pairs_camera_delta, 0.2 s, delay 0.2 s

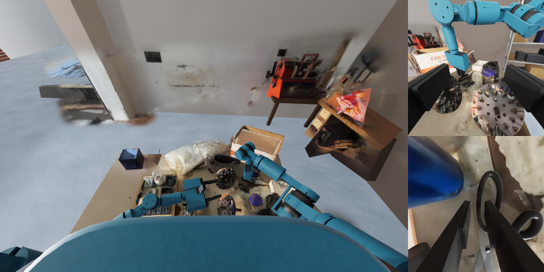R 306 273 904, 20 73 65, -33 68 -65, 18. L 60 264 665, 97 -15 20, 25 67 -70, 71. Base. Camera 861, 0 -72 -70

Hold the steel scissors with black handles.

R: position x=+0 y=+4 z=+4 rotation rx=+0.0 ry=+0.1 rz=+0.0 grip=+1 | L: position x=+0 y=+0 z=+0 rotation rx=-0.1 ry=+0.0 rz=+0.0 grip=+1 | base forward=+0 left=+0 turn_left=+0.0
